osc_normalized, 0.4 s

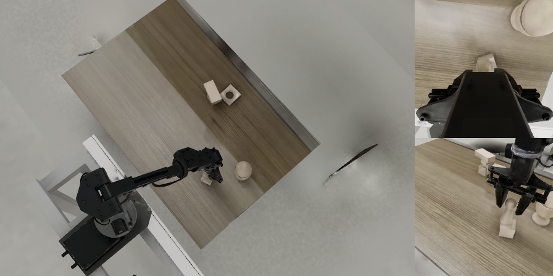R 254 -69 79, 1 0 -100, 7 -100 0, 26. Camera 95 -251 1396, 16 18 -97, 75 -66 0

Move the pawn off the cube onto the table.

[0.025, 0.008, 0.045, 0.000, -0.005, 0.006, 0.53]
